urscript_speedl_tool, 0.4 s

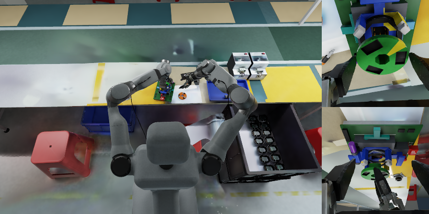R 148 1106 796, -59 79 13, -21 1 -98, 77. L 33 1133 832, 7 92 38, -98 -1 20, 70. Camera 1257, 0 88 47, 100 0 0

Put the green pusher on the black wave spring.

speedl(in_tool([-0.001, 0.000, 0.000, 0.00, 0.00, 0.00]), a=5) # right
rq_move(60) # right
speedl(in_tool([0.004, 0.002, 0.003, 0.00, 0.00, 0.00]), a=5) # left
rq_move(117) # left
